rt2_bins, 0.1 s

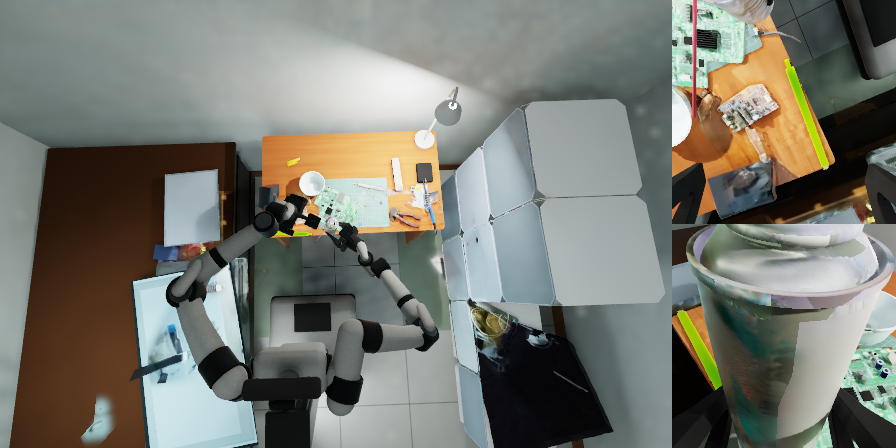R 461 -123 113, 60 76 -25, 79 -62 0, 51. L 474 3 251, -4 -13 -99, -91 42 -2, 89. Camera 212 -131 1465, 19 -1 -98, -4 -100 0

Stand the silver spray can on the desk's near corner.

0 128 128 128 128 128 128 228 129 112 140 128 129 119 5
